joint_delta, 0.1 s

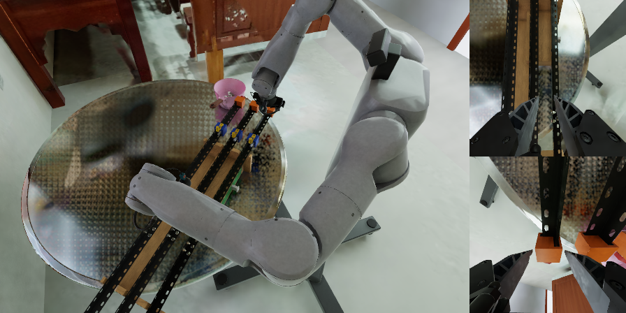R joints 29 -83 -81 -101 76 34 23, 369 -275 120, 0 -42 -91, 100 -1 1, 55. L joints -153 20 155 -77 -10 4 -86, 410 368 203, -1 -31 -95, -100 0 1, 25. Camera 120 640 940, 26 -56 -78, -91 -42 0

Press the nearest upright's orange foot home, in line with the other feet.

R490499501505502502494501 L500500500500500500500501
